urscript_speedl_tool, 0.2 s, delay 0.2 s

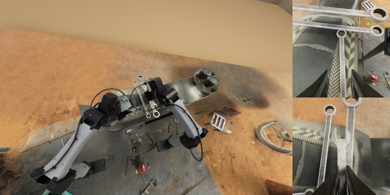R 89 580 338, -27 80 53, 89 0 45, 13. L -36 599 218, 62 69 38, 51 1 -86, 35. Camera 643, 12 88 46, 99 -13 0

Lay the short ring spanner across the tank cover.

speedl(in_tool([0.000, 0.000, 0.000, 0.00, 0.00, 0.00]), a=5) # right
rq_move(255) # right
speedl(in_tool([-0.029, -0.003, 0.025, 0.00, 0.00, 0.01]), a=5) # left
rq_move(163) # left
